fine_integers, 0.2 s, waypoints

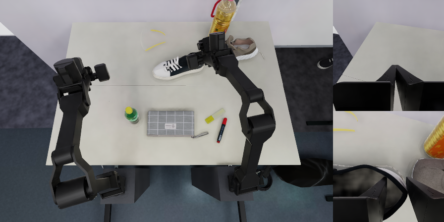R 580 -134 120, 67 15 -72, 29 -95 7, 21. L 449 366 215, 80 21 -56, 25 -97 0, 0. Camera 63 54 866, 30 -2 -95, -2 -100 1
57964,-13423,11956,-28389,-4695,-11510,2089,44870,36555,21500,-26483,-3336,-14102,0

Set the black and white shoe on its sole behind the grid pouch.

57946,-13181,11047,-28254,-4666,-11688,0,44869,36555,21498,-26496,-3338,-14081,0
